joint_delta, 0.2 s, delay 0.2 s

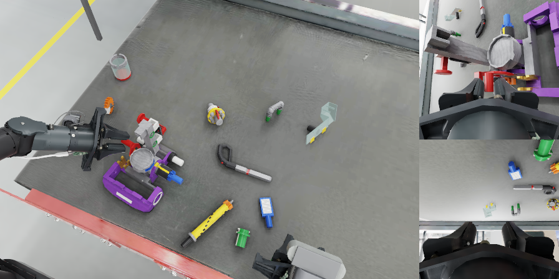R joints -19 52 -35 32 28 -40, 281 -326 179, 83 -3 -56, 4 100 0, 37. L joints 4 96 -55 -75 39 -11, 399 142 100, 52 -61 -60, -68 13 -72, 14. Camera 131 -195 760, 46 17 -87, 35 -94 0

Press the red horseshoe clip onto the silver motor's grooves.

R500500500500500500499 L502508496528506480486
